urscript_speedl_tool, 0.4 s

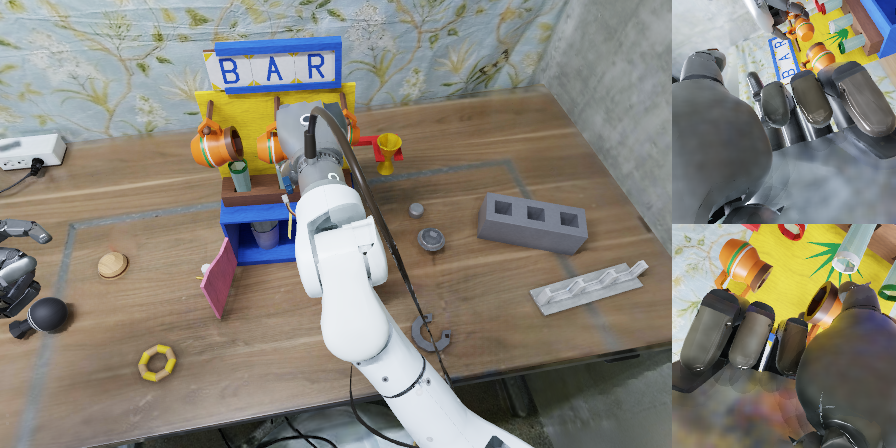R -66 477 480, -5 84 55, -16 53 -83, 41, tips -56 -135 236, -56 -190 238, -22 -139 139, -2 -145 133, 13 -153 127. L -319 393 242, 97 -18 14, -9 28 96, 27, tips -52 152 217, -52 189 218, -21 150 135, -3 156 125, 14 163 110. Camera 793, 0 82 58, 100 0 0

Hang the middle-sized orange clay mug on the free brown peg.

speedl(in_tool([-0.005, -0.022, 0.015, 0.00, 0.00, 0.00]), a=5) # right
rq_move(255) # right
set_thumb([0.000, 0.000, 0.000]) # right
set_index([0.000, 0.000, 0.000]) # right
set_middle([0.000, 0.000, 0.000]) # right
set_ring([0.000, 0.000, 0.000]) # right
set_little([0.000, 0.000, 0.000]) # right
speedl(in_tool([0.000, 0.000, 0.000, 0.00, 0.00, 0.00]), a=5) # left
rq_move(176) # left
set_thumb([0.000, 0.000, 0.000]) # left
set_index([0.000, 0.000, 0.000]) # left
set_middle([0.000, 0.000, 0.000]) # left
set_ring([0.000, 0.000, 0.000]) # left
set_little([0.000, 0.000, 0.000]) # left
